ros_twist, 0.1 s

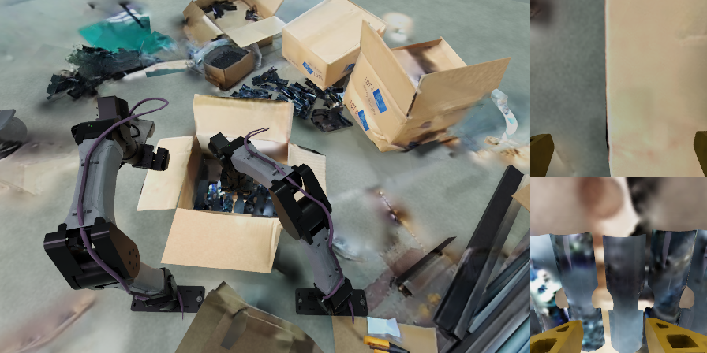R 330 54 56, 6 5 -100, -7 -100 -5, 41. L 340 310 214, 37 9 -93, -6 -99 -12, 93. Camera -90 -34 869, 51 0 -86, 2 -100 1

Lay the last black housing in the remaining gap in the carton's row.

right_twist: {linear: {x: -0.003, y: -0.004, z: 0.260}, angular: {x: 0.33, y: -0.40, z: 0.00}}
right_gripper: {position: 0.070}
left_twist: {linear: {x: 0.000, y: 0.000, z: 0.000}, angular: {x: 0.00, y: 0.00, z: 0.00}}
left_gripper: {position: 0.094}
